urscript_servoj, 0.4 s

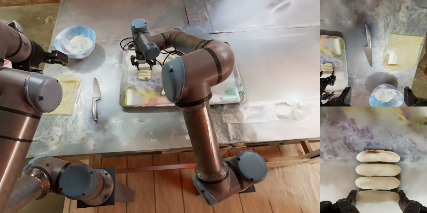R joints 110 -47 77 -120 -90 25, 643 64 16, 1 0 -100, 8 100 0, 72. L joints 72 -126 113 -102 -81 -14, 373 371 405, 46 2 -89, 1 100 3, 87. Camera -108 19 927, 47 -3 -88, -8 -100 -1
servoj([1.9138, -0.8202, 1.3404, -2.0909, -1.5632, 0.4384]) # right
rq_move(46) # right
servoj([1.2516, -2.1956, 1.9669, -1.7769, -1.4084, -0.2519]) # left
rq_move(0) # left

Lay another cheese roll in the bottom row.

servoj([1.9143, -0.8190, 1.3420, -2.0917, -1.5632, 0.4390]) # right
rq_move(144) # right
